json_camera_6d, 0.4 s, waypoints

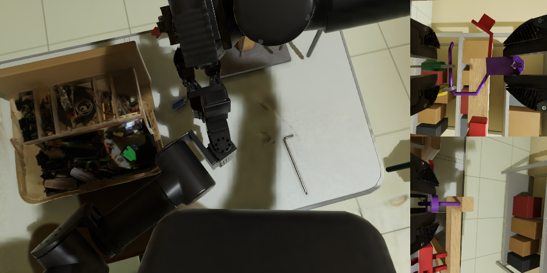R -34 -228 584, -10 -40 91, 96 -26 -1, 26. L -28 -200 698, -27 -93 25, 96 -27 3, 23. Camera 780, 0 -23 -97
{"right": {"position": [-0.034, -0.228, 0.584], "rotation": [-0.244, -0.878, -0.411, 0.965, -0.262, -0.011], "gripper": 0.026}, "left": {"position": [-0.028, -0.200, 0.698], "rotation": [-0.040, -0.252, -0.967, 0.963, -0.268, 0.031], "gripper": 0.023}}

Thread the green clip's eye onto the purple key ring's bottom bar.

{"right": {"position": [-0.034, -0.228, 0.583], "rotation": [-0.232, -0.880, -0.415, 0.967, -0.253, -0.005], "gripper": 0.000}, "left": {"position": [-0.027, -0.195, 0.698], "rotation": [-0.028, -0.257, -0.966, 0.963, -0.265, 0.042], "gripper": 0.024}}
